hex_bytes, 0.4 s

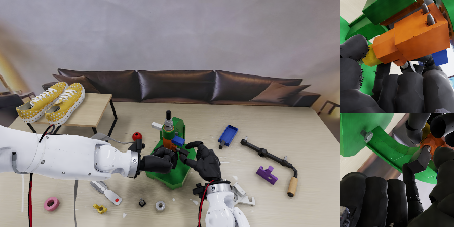R 49 549 378, -89 -2 46, -45 -17 -88, 34, tips -46 -123 197, -25 -163 198, -42 -128 96, -29 -131 86, -8 -124 83. L -8 572 405, 27 43 86, 95 0 -30, 24, tips -14 136 199, -9 163 184, -28 134 93, -16 135 89, 2 128 78. Camera 686, -1 69 73, 100 1 0

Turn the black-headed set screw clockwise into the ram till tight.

7E87F680080D7E97FAFFF87F7687CA85D88A7A5800800800800800800800800800800800800800800800FFF800800800800800800800800800800800800800800800
